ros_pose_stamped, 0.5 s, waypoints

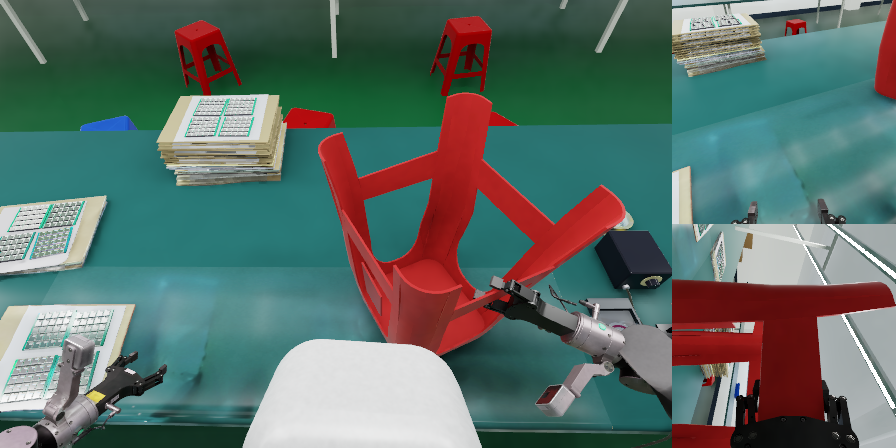R 323 -228 357, 40 90 16, -19 -9 98, 64. L 261 444 144, 77 -28 -57, -35 -94 -1, 71. Camera -2 8 941, 63 4 -78, 3 -100 -3
right_pose: {position: {x: 0.3229, y: -0.2280, z: 0.3568}, orientation: {x: 0.087, y: 0.642, z: 0.733, w: 0.209}}
right_gripper: {position: 0.0643}
left_pose: {position: {x: 0.2611, y: 0.4439, z: 0.1439}, orientation: {x: 0.872, y: -0.160, z: 0.455, w: 0.078}}
left_gripper: {position: 0.0706}

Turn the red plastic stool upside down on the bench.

right_pose: {position: {x: 0.3158, y: -0.2296, z: 0.3521}, orientation: {x: 0.090, y: 0.639, z: 0.735, w: 0.208}}
right_gripper: {position: 0.0239}
